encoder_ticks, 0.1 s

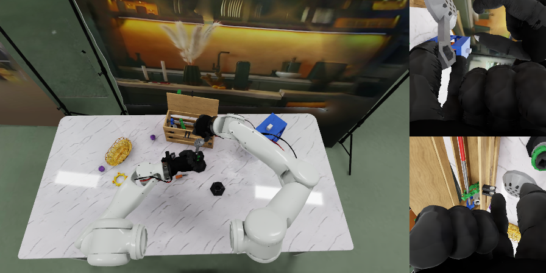R joints -26 -48 25 -101 -41 -22 42, 483 -63 261, -23 11 -97, -80 -59 12, 25, tips 0 -128 192, 4 -174 193, 10 -130 121, 20 -128 110, 29 -125 98. L joints 85 -57 -60 -111 145 -11 42, 408 -27 233, 77 -30 -56, 0 -88 47, 24, tips -40 139 183, -38 183 183, -16 137 116, -2 136 108, 9 134 100. Camera -108 -41 1298, 50 -2 -87, -4 -100 0
1756,1501,2335,897,1586,1799,2527,25,0,-128,192,4,-174,193,10,-130,121,20,-128,110,29,-125,98,3019,1398,1369,786,3695,1922,2523,24,-40,139,183,-38,183,183,-16,137,116,-2,136,108,9,134,100

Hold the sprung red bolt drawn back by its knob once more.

1692,1549,2365,915,1577,1904,2463,32,-1,-127,192,3,-175,194,10,-130,121,20,-128,110,29,-125,98,2996,1306,1350,787,3631,1801,2396,0,-40,139,183,-38,183,183,-16,137,116,-2,136,108,9,134,100
